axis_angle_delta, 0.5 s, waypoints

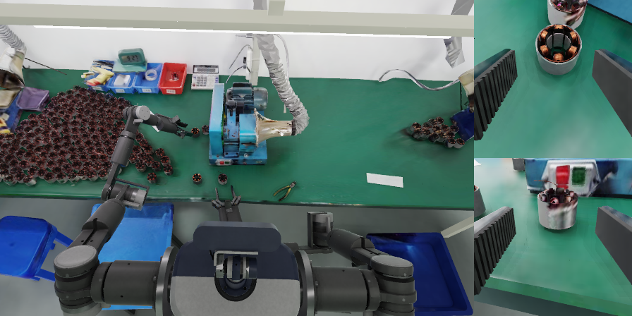R 453 60 35, 95 21 -22, 22 -98 -1, 61. L 761 255 57, 36 -56 -75, -84 -54 0, 57. Camera -108 4 1187, 53 0 -85, 3 -100 1

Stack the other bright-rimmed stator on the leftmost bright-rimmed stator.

right position: 0.0 -0.1 0.0; rotation: -0.66 0.02 -0.75 0.1; gripper: 6.3
left position: 1.2 -2.9 -3.0; rotation: 0.46 0.02 -0.89 0.5; gripper: 6.0
